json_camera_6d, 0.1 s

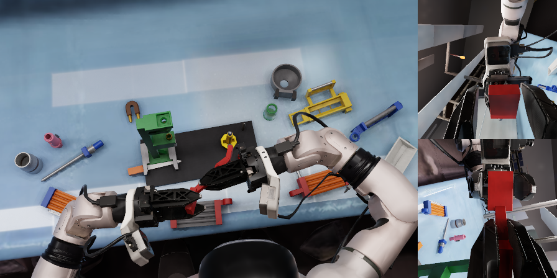R -4 73 676, -95 32 -4, -14 -50 -85, 10. L -22 103 659, 99 -11 -11, 15 51 85, 40. Camera 952, 0 -28 -96
{"right": {"position": [-0.004, 0.073, 0.676], "rotation": [0.296, 0.801, -0.521, -0.137, -0.504, -0.853], "gripper": 0.010}, "left": {"position": [-0.022, 0.103, 0.659], "rotation": [0.041, 0.854, -0.519, 0.149, 0.508, 0.848], "gripper": 0.040}}

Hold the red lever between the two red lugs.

{"right": {"position": [-0.004, 0.073, 0.676], "rotation": [0.297, 0.801, -0.520, -0.137, -0.503, -0.853], "gripper": 0.000}, "left": {"position": [-0.021, 0.104, 0.660], "rotation": [0.039, 0.856, -0.516, 0.146, 0.506, 0.850], "gripper": 0.040}}
